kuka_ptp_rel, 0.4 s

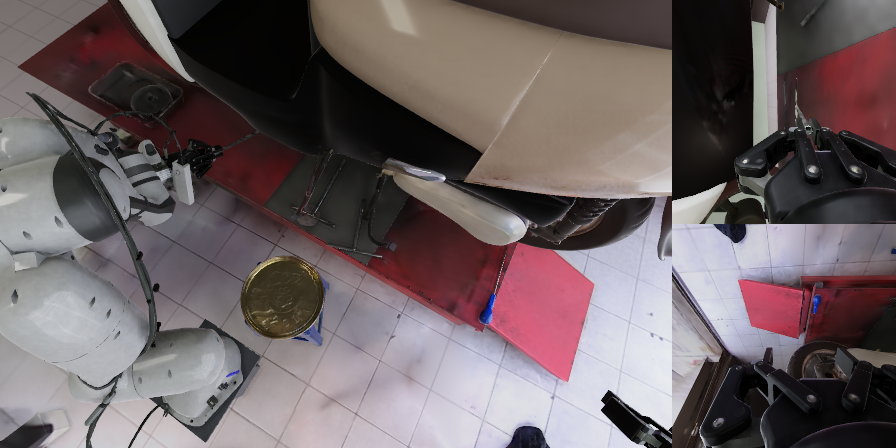R joints -4 -62 -7 -159 -3 126 -8, 352 -394 729, 48 0 -88, 2 100 1, 89. L joints 38 17 13 -133 -103 119 52, 497 663 490, 90 -21 -39, -39 2 -92, 16. Camera 179 47 1296, 34 20 -92, 52 -86 0

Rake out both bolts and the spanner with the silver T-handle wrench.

L: PTP_REL {A1 0.64, A2 4.80, A3 -1.71, A4 1.33, A5 -5.86, A6 -3.62, A7 6.01}
L: GRIP(0.0)
